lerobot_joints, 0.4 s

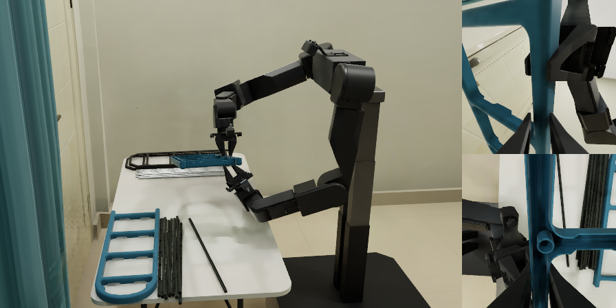R joints -67 6 78 -82 -68 22 76, 403 127 291, -2 34 -94, 100 8 1, 16. L joints 8 -1 -9 62 27 -66 52, 402 77 258, 54 -26 80, -84 -25 48, 20. Camera 560 1785 917, -10 -93 -34, -99 10 0
{"right_j1.pos": -67.4, "right_j2.pos": 5.6, "right_j3.pos": 77.7, "right_j4.pos": -81.7, "right_j5.pos": -67.9, "right_j6.pos": 21.9, "right_j7.pos": 76.3, "right_grip.pos": 16, "left_j1.pos": 7.6, "left_j2.pos": -1.0, "left_j3.pos": -9.2, "left_j4.pos": 62.3, "left_j5.pos": 27.5, "left_j6.pos": -66.2, "left_j7.pos": 51.7, "left_grip.pos": 20}

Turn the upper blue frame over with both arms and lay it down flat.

{"right_j1.pos": -67.4, "right_j2.pos": 5.7, "right_j3.pos": 77.9, "right_j4.pos": -81.6, "right_j5.pos": -68.1, "right_j6.pos": 21.9, "right_j7.pos": 76.2, "right_grip.pos": 0, "left_j1.pos": 7.7, "left_j2.pos": -0.8, "left_j3.pos": -9.0, "left_j4.pos": 62.2, "left_j5.pos": 27.6, "left_j6.pos": -66.2, "left_j7.pos": 51.9, "left_grip.pos": 45}
